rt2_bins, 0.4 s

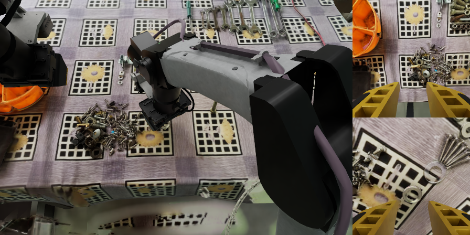R 331 -7 35, 7 5 -100, 56 -83 0, 38. L 337 215 193, 32 0 -95, 0 -100 0, 34. Camera 59 -16 546, 47 -4 -88, -3 -100 3

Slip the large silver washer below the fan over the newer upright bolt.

0 128 128 129 128 128 128 149 128 128 128 128 128 128 161
